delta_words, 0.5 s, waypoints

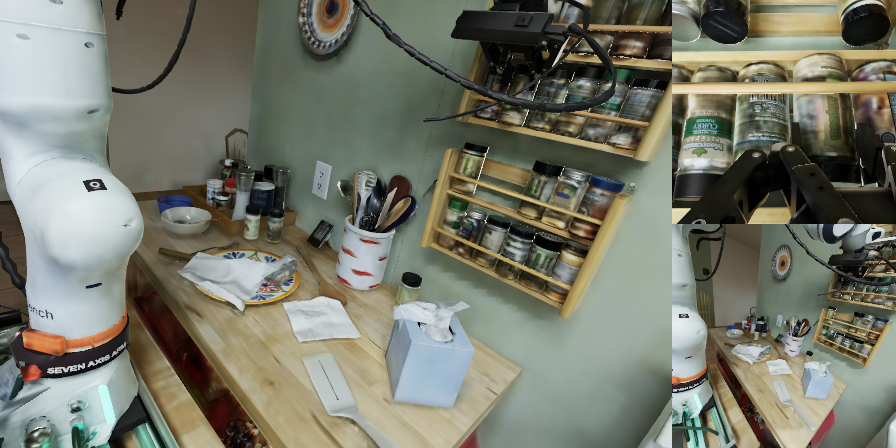R 334 -53 718, 50 71 50, -69 -2 72, 45. Camera 514, 6 37 93, 98 -17 0

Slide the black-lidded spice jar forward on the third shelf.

R away 1 tipaway 0 open 13
